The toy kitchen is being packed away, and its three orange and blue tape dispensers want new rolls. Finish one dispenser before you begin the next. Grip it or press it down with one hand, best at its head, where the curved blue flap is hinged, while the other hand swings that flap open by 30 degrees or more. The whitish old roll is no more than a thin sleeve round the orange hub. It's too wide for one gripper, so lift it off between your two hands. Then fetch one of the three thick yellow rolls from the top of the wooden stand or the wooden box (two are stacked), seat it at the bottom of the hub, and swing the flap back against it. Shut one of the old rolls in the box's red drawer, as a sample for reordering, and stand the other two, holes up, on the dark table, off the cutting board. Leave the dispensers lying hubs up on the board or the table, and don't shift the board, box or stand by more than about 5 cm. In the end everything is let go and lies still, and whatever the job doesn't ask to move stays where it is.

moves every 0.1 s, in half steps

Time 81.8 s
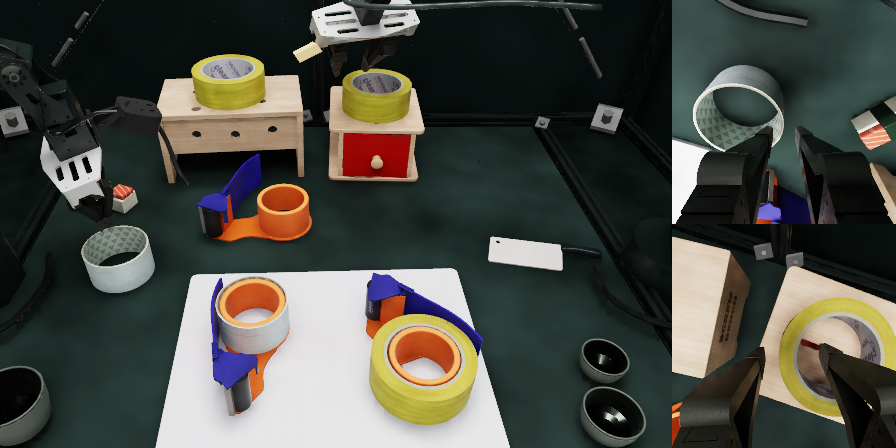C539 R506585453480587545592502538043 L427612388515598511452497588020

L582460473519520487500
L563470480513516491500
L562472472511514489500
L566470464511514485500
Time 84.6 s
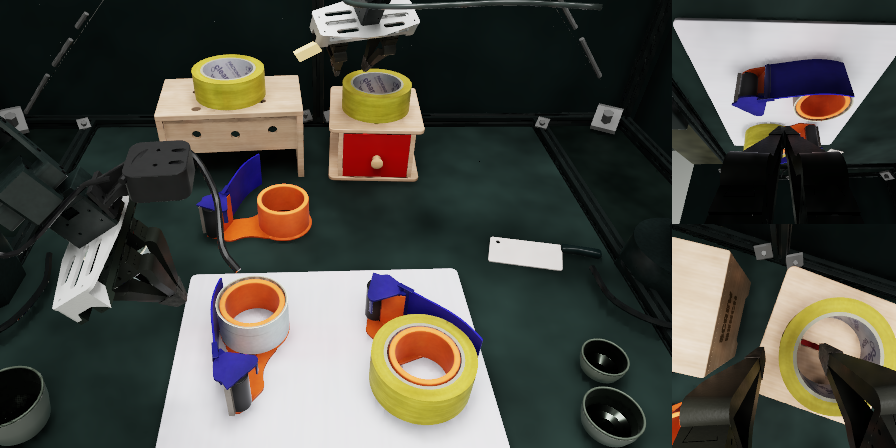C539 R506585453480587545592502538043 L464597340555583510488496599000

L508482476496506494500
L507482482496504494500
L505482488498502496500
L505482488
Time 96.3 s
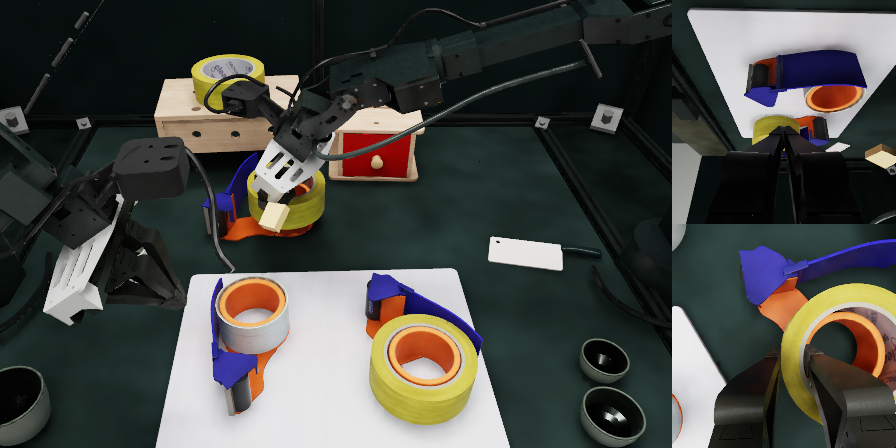C539 R476610400453586519540501592017 L465595337558581508490498599000

R502512494
R500510496
R500510496
R500506496
R500504496
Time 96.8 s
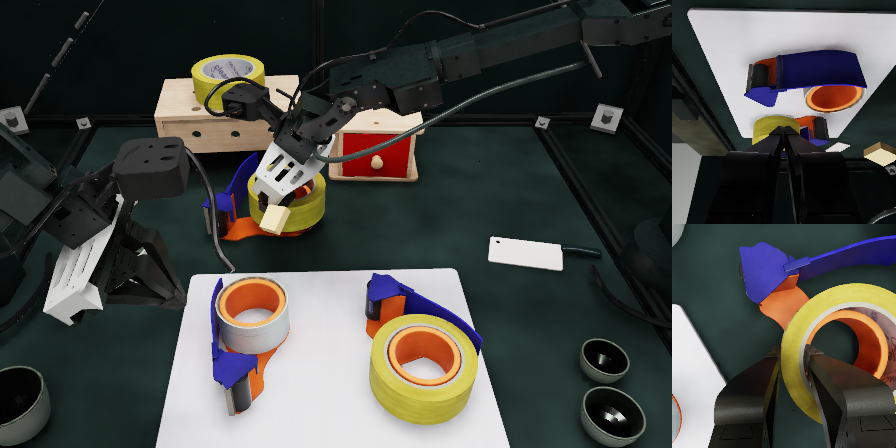C539 R476611400454587519540501592017 L465595337558581508490498599000

R500502496
hold
hold
hold
hold
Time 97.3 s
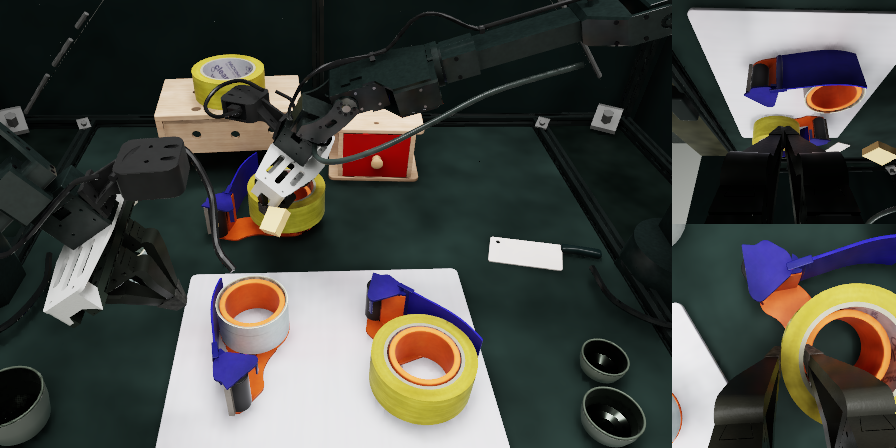C539 R476611399454587519540501592017 L465595337558581508490498599000

R500502502500500500514
R500500502500500500514
R500500502500500500511
hold
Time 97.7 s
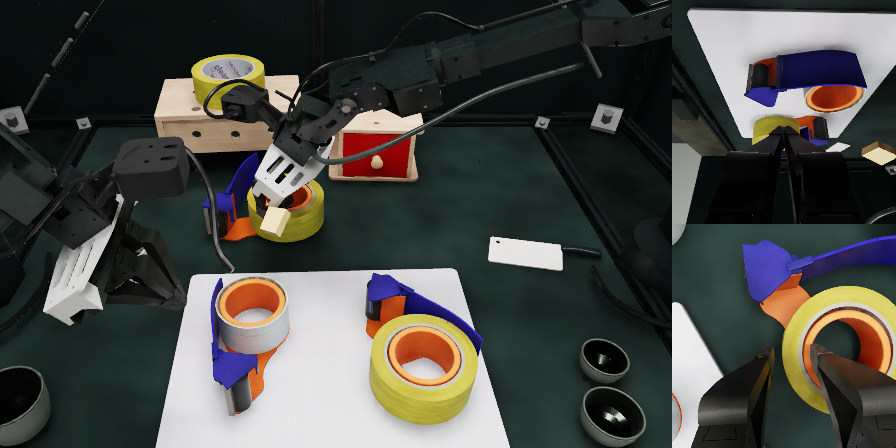C539 R476611399454587519539501592030 L465595337558581508490498599000

hold
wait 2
R500480500
R500456500
R512444495500498502500 L510500529500492500500
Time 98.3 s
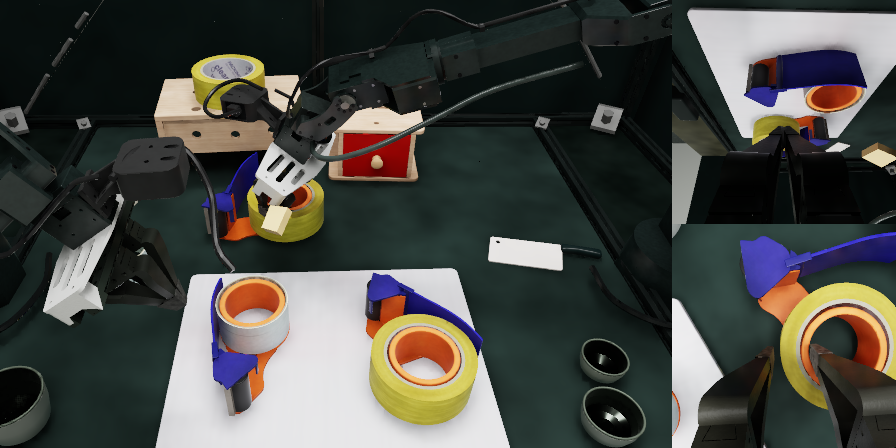C539 R477611399456588519539500592030 L465595337558581508490498599000

R525440488500494506500 L522502558500482500500
R535442484500492506500 L531502578500476500500
R529464486498494504500 L522502562502482500500
R531468484498492504500 L518504561502482500500
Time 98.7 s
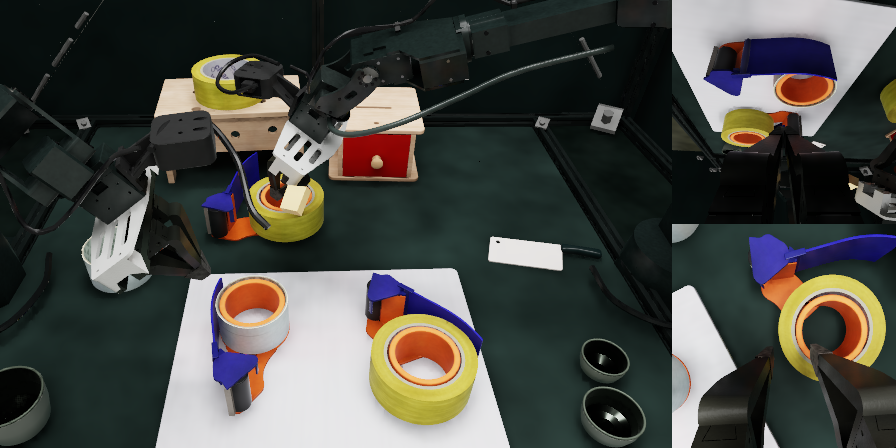C539 R482602398453587517535501594030 L469595348557581514478498598000

R539470480500490504500 L518504567502480500500
R545464479500490504500 L523506586500474500500
R531472482498492504500 L516508563500482502500
R533476480498492504471 L510510565502482502500
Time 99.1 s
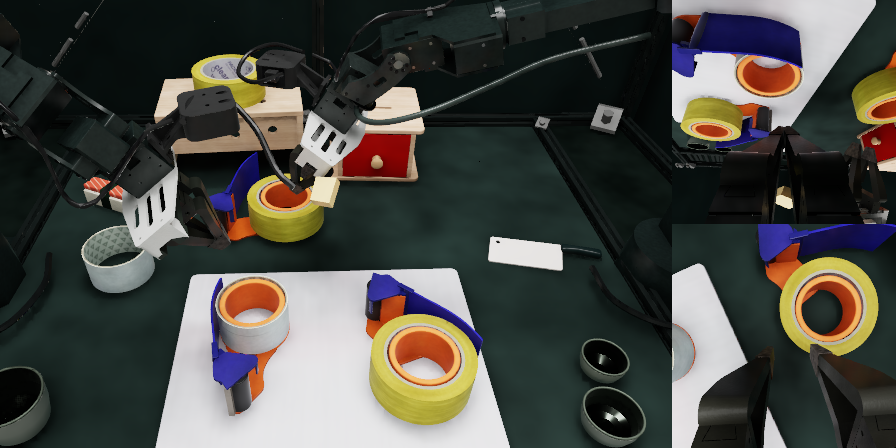C539 R488598395451586514530501595023 L472595359555581521467498594000

R541478481500492504471 L507510571502480502500
R549474479500490504484 L510512587502474502500
R533480482500492502500 L506512565502482502500
R535484482498492502500 L502512564502482502500
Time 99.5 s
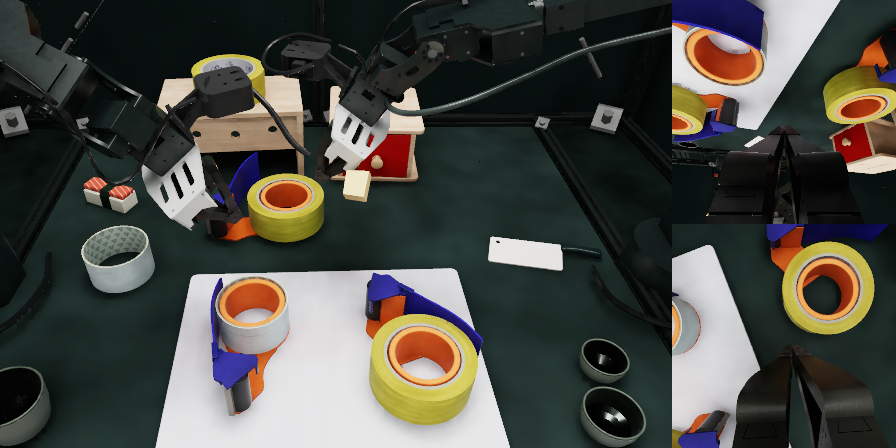C539 R494594393449585512525502597000 L474595370552581528455498589000

R543484481500492502500 L499512570502480502500
R551482479500490504500 L496514588502476502500
R535488482500492504500 L496514564500482502500
R535492484500492502500 L492516564500482502500
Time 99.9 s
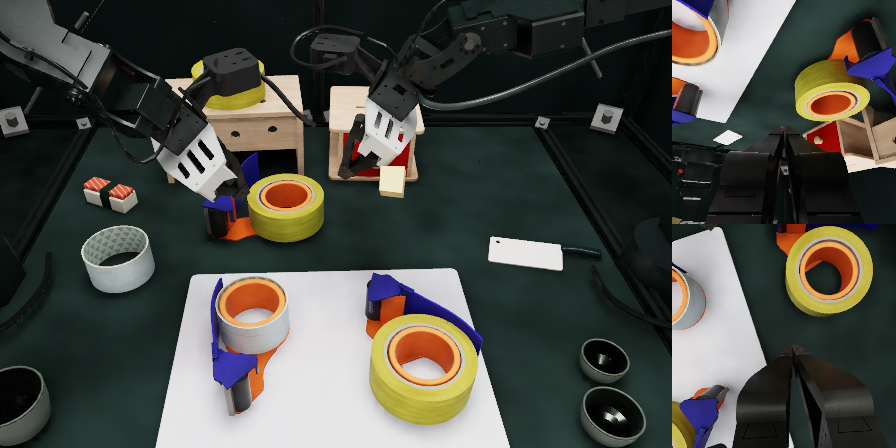C539 R502592391447584510521502598000 L474596382549580534445499583000

R543494483498490502500 L487518571502480502500
R551492479498490502500 L482520585502476502500
R537494484498494502500 L486516563500482502500
R537500482500492502500 L482518561500482504500
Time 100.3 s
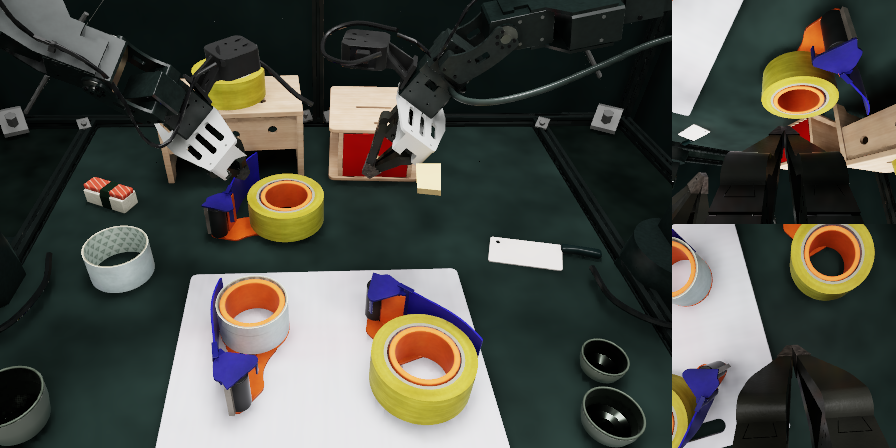C539 R509590389445583507516502599000 L472597394545580540436498577000

R543502481500490502500 L478522569500480504500
R551502479500488502500 L473524582500474504500
R537502484498492502500 L478520561500482502500
R537506484498492502500 L474520558500482502500
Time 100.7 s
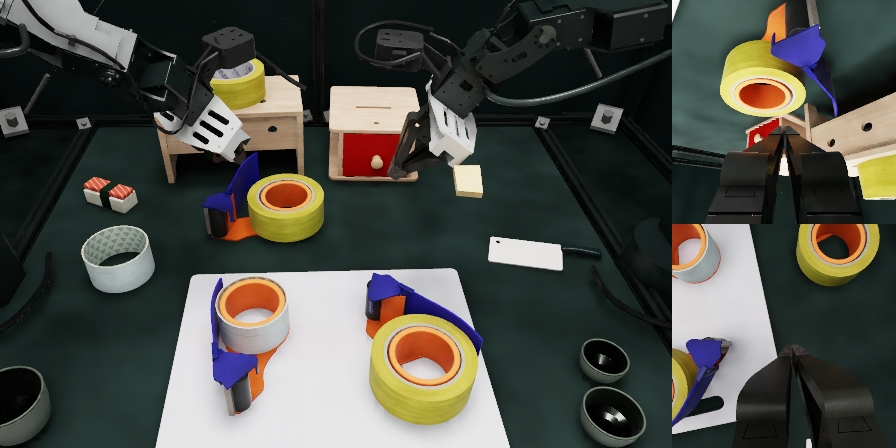C539 R516589387443582504510502599000 L469599405540580545427498569000

R543510483500492502500 L470526564500480502500
R551510483500490502500 L463528578500474502500
R537508484500492500500 L470524556500482502500
R537514484500492500500 L467536550498484504500
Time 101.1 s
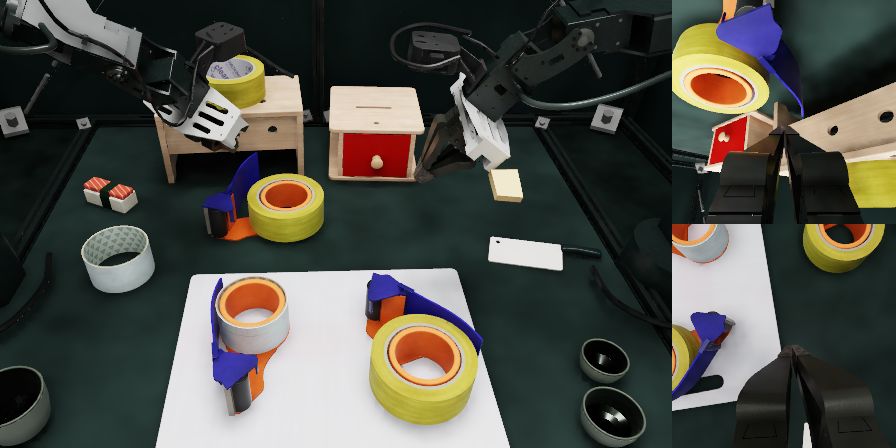C539 R524588385441581502505501600000 L465601415535579550420498560000

R545518483500492500500 L463548550498482504500
R551518483500490502500 L458554557498478502500
R535516486498492500500 L469540540498486502500
R514514493 L481524519498494504500
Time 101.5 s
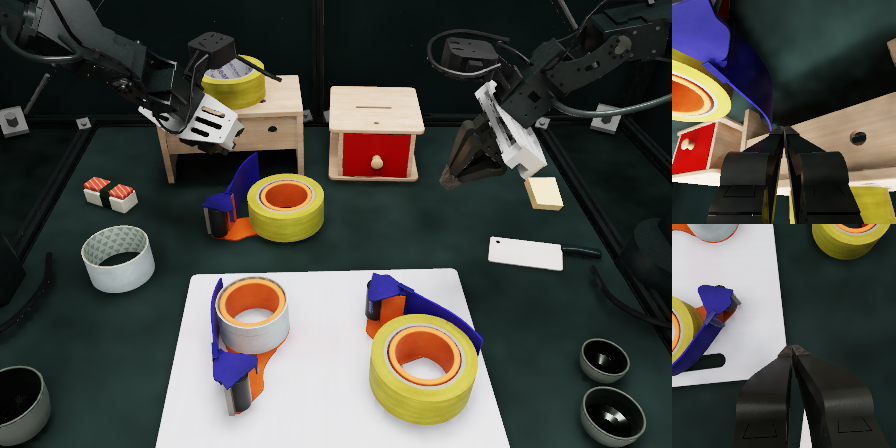C539 R531589382439579500500501600000 L460607423531580552415499552000

R504514494 L492544503
R500514498 L496572500
R500512498 L496560500
R500512498 L494538498
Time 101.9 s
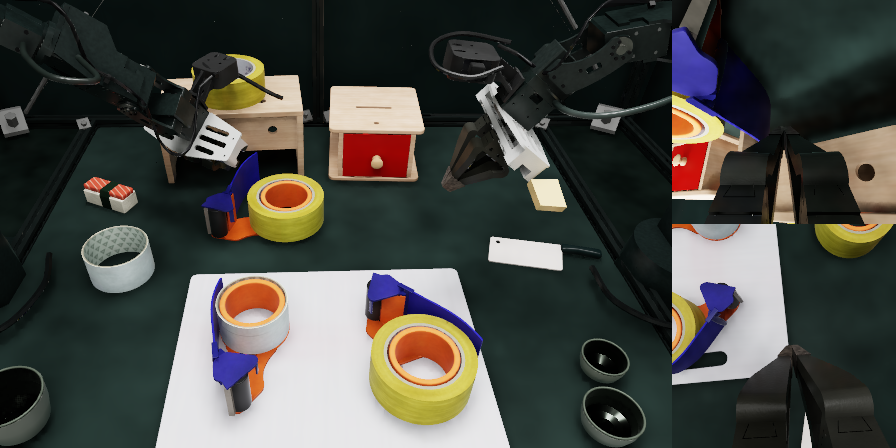C539 R531589382439579499500501600000 L460614424530580552414499551000

R500510500 L492524497
R498508500 L512520495
R498504500 L530518494
L538508496
